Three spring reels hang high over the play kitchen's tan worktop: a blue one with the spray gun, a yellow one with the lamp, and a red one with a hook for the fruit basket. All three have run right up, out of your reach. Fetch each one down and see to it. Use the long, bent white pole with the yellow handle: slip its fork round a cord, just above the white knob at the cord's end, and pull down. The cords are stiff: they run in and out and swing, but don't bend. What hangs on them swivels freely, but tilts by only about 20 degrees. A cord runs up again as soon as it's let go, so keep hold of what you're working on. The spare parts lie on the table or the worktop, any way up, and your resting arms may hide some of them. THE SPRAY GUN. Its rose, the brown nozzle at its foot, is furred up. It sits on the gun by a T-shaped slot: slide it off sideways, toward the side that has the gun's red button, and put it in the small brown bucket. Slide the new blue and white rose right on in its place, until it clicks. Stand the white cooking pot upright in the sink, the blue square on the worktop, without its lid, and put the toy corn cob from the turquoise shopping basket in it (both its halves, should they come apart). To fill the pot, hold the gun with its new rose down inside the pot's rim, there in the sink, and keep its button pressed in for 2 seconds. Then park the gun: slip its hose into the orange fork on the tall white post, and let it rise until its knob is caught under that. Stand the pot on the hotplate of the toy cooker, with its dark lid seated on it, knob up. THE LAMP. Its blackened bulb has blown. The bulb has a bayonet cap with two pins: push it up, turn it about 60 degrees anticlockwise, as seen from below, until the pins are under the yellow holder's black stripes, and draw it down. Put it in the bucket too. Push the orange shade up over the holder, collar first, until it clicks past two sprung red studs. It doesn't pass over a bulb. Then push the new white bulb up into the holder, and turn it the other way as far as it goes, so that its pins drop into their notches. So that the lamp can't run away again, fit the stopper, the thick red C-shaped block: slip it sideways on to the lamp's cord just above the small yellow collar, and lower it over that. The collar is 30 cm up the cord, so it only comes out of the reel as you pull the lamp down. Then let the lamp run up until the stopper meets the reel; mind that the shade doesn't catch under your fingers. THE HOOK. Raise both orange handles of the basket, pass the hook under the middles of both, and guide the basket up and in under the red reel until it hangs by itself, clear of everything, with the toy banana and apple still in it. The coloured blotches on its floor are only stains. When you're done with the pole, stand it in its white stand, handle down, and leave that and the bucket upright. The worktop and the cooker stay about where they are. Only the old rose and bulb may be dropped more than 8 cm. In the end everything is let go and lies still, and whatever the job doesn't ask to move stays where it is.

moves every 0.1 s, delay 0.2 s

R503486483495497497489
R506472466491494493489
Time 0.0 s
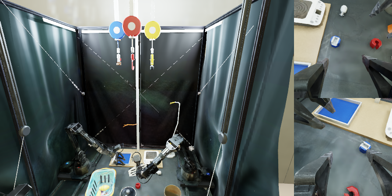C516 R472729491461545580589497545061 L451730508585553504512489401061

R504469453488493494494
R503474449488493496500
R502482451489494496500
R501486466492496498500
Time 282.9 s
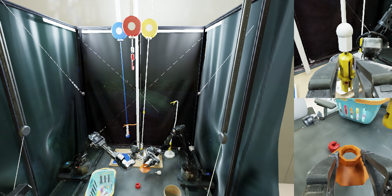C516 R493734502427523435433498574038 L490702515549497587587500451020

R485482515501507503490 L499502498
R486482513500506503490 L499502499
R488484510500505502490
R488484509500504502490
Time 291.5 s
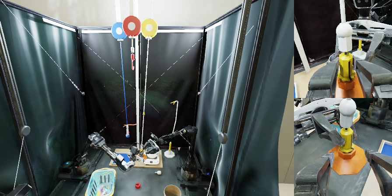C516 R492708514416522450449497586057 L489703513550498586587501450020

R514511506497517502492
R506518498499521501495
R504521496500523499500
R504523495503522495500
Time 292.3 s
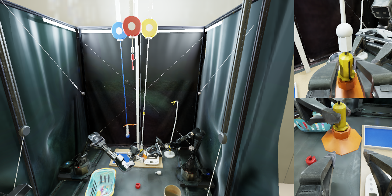C516 R500717516404526487486497599050 L489703513550498586587501450020

R512520498503517484500
R514517498502516482500
R516517498500515481500
R517516497499513480500
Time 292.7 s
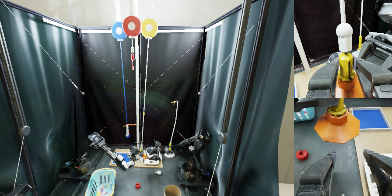C516 R503723515410542509507494600050 L489703513550498586587501450020

R516512498498512481500
R517512498497510480500
R518512496495509479500
R519513495493509479500
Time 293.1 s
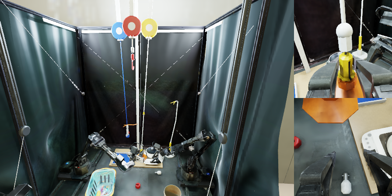C516 R510730514425563522522492597050 L489703513550498586587501450020

R519513495494507479500
R520515496494505479500
R520516497494505479500
R511509499497503486500
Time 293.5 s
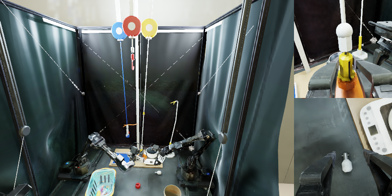C516 R518736512446581522531494595050 L489703513550498586587501450020

R509508501497502488500
R509507501496502488500
R509507502496502488500
R505504503498502492500
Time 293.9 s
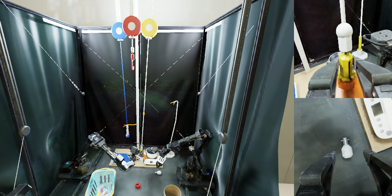C516 R524741510464591518534495594050 L489703513550498586587501450020

R504503504498501494500
R503503504498501494500
R503503505498501494500
R504504505498501494500
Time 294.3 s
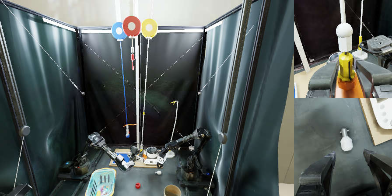C516 R528744509474596513537497593050 L489703513550498586587501450020

R504504505498501494500
R503503505498501494500
R501502504499501495500
R499500504
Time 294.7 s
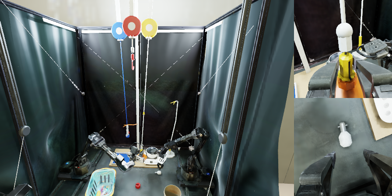C516 R531746509481598510539498592050 L489703513550498586587501450020

R498498505
R498498505
R497498505
R498499504
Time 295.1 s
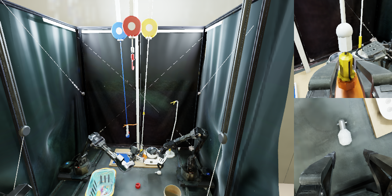C516 R531747509485598508539499592050 L489703513550498586587501450020

R499499502
hold
hold
hold
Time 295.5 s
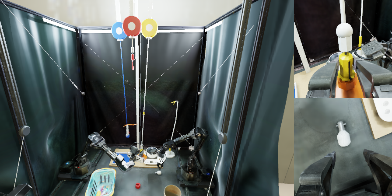C516 R531746510485598509539498592050 L489703513550498586587501450020

R498508498500493501500
R497517495501485501500
R498524495500487500500
R500525495500493500500
R501522496499496499500
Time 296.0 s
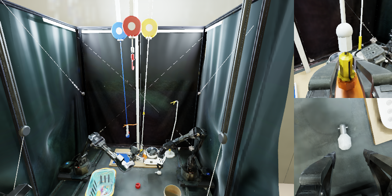C516 R529749510483598508529497596050 L489703513550498586586501450020

R501518496500497499500
R503516496499498499500
R504511496
R504510496
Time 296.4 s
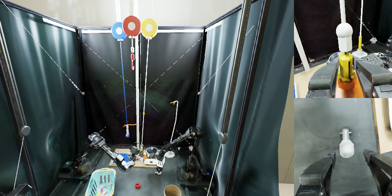C516 R528755510482598508524497597050 L489703513550498586586501450020

R504510497
R503511497
R503512497
R504510497
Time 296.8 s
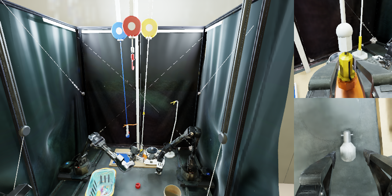C516 R527758510482598507523497597050 L489703513550498586586501450020

R505506497
R505504497
R506503497500499499460
R506503497500499499460
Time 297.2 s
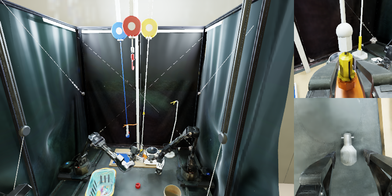C516 R527760510482598507523497597050 L489703513550498586586501450020

R505503497500500499463
R504502497500500499472
R504502497500499499472
R504502497500499499472
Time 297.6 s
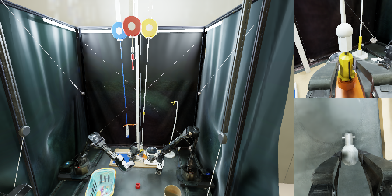C516 R527760510482598507523497597029 L489703513550498586586501450020

R504502497
R504502497
R504502497
R504502497
R504502497
R504502497
R503502497
R504502497
R504502498
R504502498
R504502497
R504502497
R504502498
R503502497
R504502498
R503502498
R504502497
R504502497
R504490497 L500477500500502500490
R503477497 L500454499500505500490
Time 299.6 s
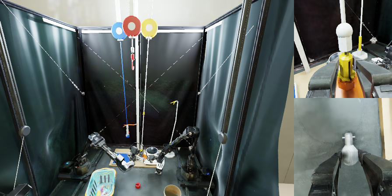C516 R527760510482598508522497597029 L489703513550498586586501450020

R501466498 L500433499499506499490
R496461500 L499426500499507497490
R481457499500500508490 L500425500499507497490
R467454498500499515490 L500426501499507497490
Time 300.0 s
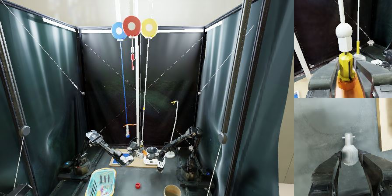C516 R530754509485599507522497598029 L490690513555498584584504445020

R462462497501498518490 L499433502499506497490
R464473496501497517490 L499442502499505497490
R466480495501497516490 L499448503499504497490
R474484497501498512490 L499464502500503498490
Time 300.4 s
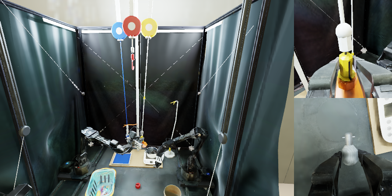C516 R521742509472596508522499598029 L490668512561498579579503439020

R475484497501498513490 L498463502500503498490
R473482497501498515490 L499459502500503498490
R469481496501498517490 L499453502499504498490
R478485497501499512490 L498464502499503498490
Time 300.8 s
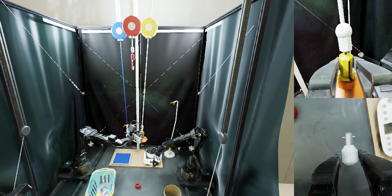C516 R513739508459591508519500598029 L491655512564498576576503436020

R480486497501499512490 L498463503499503498490
R478485497501498513490 L499459502499503498490
R475483496501498516490 L498452502499504498490
R482487497500499512490 L498465502499503498490
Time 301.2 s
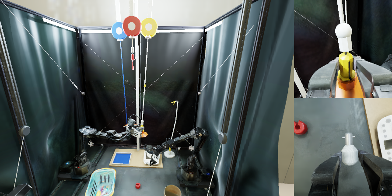C516 R505735507446584509518501598029 L491644512567498574574503433020

R479484496501500514490 L499481502
R474479496502500518490 L499492501
R470473495502499522490 L499495502
R471472496502499523490 L499496502
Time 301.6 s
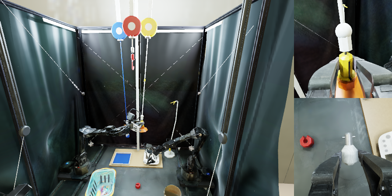C516 R498730507433574510516502599029 L491634512569498572572501431020

R474470498502500523490 L499496502
R476468498503500524490 L499496501
R479466499503500524490 L499496501
R482465499503501524490 L499497501
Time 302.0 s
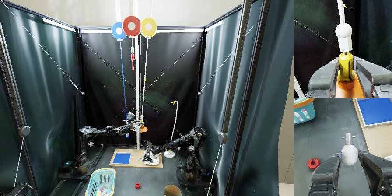C516 R488721506416553512516502599029 L491634512570498572572501430020

R486463501503502523490
R489462502504503523490
R493461503504503523490
R496460503504504523490
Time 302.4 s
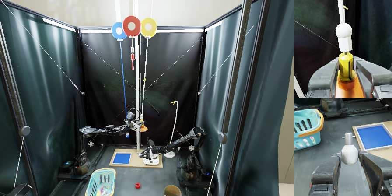C516 R483709506405528516516501599029 L490633512570498572572501430020

R499458504504504523490
R502458504504504522490
R505456505505505522490
R508455505505505522490
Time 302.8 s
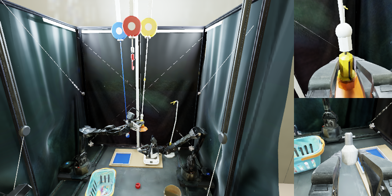C516 R481695508402501521521500598029 L490633512570498572572501430020

R509454506505505521490
R510456506504505519490
R509463504503504516490
R506465503502503512490
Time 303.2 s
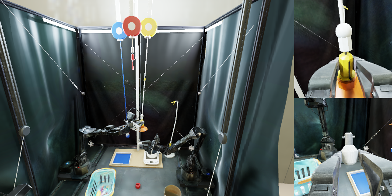C516 R484681510406476526527498596029 L490633512570498572572501430020

R503468502502502509490
R501469501502501508490
R501473501501501506490
R501475502501501506490
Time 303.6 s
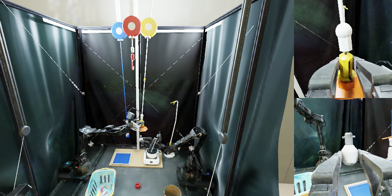C516 R486673511410466528530499595029 L490633512570498572572501430020

R501479502501501505490
R500481502501501505490
R501481502501501505490
R501480503501501505490
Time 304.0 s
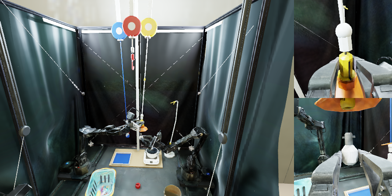C516 R486668511412462528531499595029 L490633512570498572572501430020

R501480502501501505490
R501484502500501504490
R501487502
R501489502
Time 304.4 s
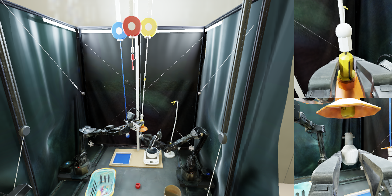C516 R486665511413460528531499595029 L490633512570498572572501430020

R500490502
R501490502
R501489502
R500492501
